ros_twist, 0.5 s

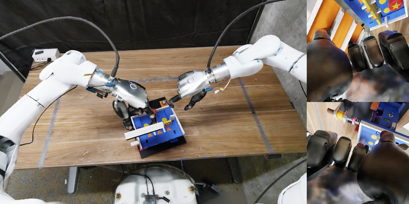R 433 -107 226, -6 23 -97, -17 -96 -21, 41, tips -21 -140 240, -20 -191 241, 3 -143 142, 23 -147 143, 40 -148 124. L 323 48 294, -48 -12 -87, 25 -97 -1, 46, tips -47 140 234, -48 197 234, -19 151 138, 1 153 133, 18 163 120. Camera 34 36 875, 55 -5 -83, -10 -100 0

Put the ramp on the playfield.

right_twist: {linear: {x: 0.015, y: -0.026, z: -0.015}, angular: {x: 0.17, y: 0.19, z: -0.31}}
right_gripper: {position: 0.044}
right_thumb: {thumb_x: 0.000, thumb_y: 0.000, thumb_z: 0.000}
right_index: {index_x: 0.000, index_y: 0.000, index_z: 0.000}
right_middle: {middle_x: 0.000, middle_y: 0.000, middle_z: 0.000}
right_ring: {ring_x: 0.000, ring_y: 0.000, ring_z: 0.000}
right_little: {little_x: 0.000, little_y: 0.000, little_z: 0.000}
left_twist: {linear: {x: 0.033, y: -0.102, z: -0.052}, angular: {x: -0.06, y: 0.27, z: 0.00}}
left_gripper: {position: 0.000}
left_thumb: {thumb_x: 0.000, thumb_y: 0.000, thumb_z: 0.000}
left_index: {index_x: 0.000, index_y: 0.000, index_z: 0.000}
left_middle: {middle_x: 0.000, middle_y: 0.000, middle_z: 0.000}
left_ring: {ring_x: 0.000, ring_y: 0.000, ring_z: 0.000}
left_little: {little_x: 0.000, little_y: 0.000, little_z: 0.000}
